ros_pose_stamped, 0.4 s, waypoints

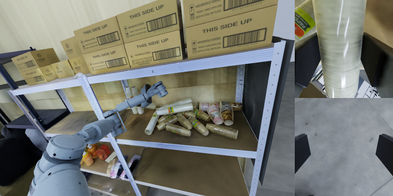R 564 -420 -286, 57 -2 -82, 0 -100 3, 88. L 562 881 163, -17 80 -58, -55 -56 -62, 45. Base. Head 54 32. Camera 145 33 613, 47 78 -41, 77 -59 -24
right_pose: {position: {x: 0.5637, y: -0.4197, z: -0.2860}, orientation: {x: 0.954, y: 0.004, z: 0.300, w: 0.013}}
right_gripper: {position: 0.0880}
left_pose: {position: {x: 0.5617, y: 0.8815, z: 0.1634}, orientation: {x: -0.859, y: 0.223, z: 0.206, w: 0.412}}
left_gripper: {position: 0.0453}
base: {forward: 0.0000, left: 0.0000, turn_left: 0.000}
head: {pan: 0.950, tilt: 0.560}

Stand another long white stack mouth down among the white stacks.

right_gripper: {position: 0.0868}
left_pose: {position: {x: 0.5847, y: 0.8861, z: 0.1798}, orientation: {x: -0.715, y: 0.365, z: 0.290, w: 0.521}}
left_gripper: {position: 0.0424}
base: {forward: 0.0000, left: 0.0000, turn_left: -0.001}
head: {pan: 0.949, tilt: 0.559}
